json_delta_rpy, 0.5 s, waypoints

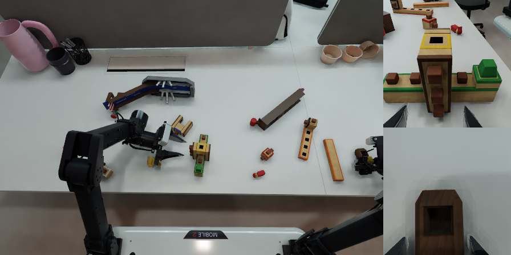R 291 -585 16, 50 6 -87, 7 -100 -2, 55. L 331 81 65, -15 -95 -27, -99 16 -2, 49. Camera 2 7 865, 46 4 -89, 1 -100 -4

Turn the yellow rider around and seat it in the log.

{"right": {"position": {"x": -25.6, "y": -6.3, "z": 63.1}, "rotation": {"roll": 0.1, "pitch": 5.8, "yaw": -0.5}, "grip": 0.48}, "left": {"position": {"x": 0.1, "y": 0.0, "z": 0.1}, "grip": 0.56}}
